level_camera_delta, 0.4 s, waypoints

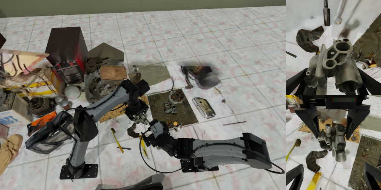R 21 785 322, -55 40 74, 78 -7 62, 97. L -38 797 400, 17 98 -14, 79 -5 61, 74. Camera 929, -2 82 57, 100 2 0

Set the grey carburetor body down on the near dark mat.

R450534562499500500501 L500501501500500500459
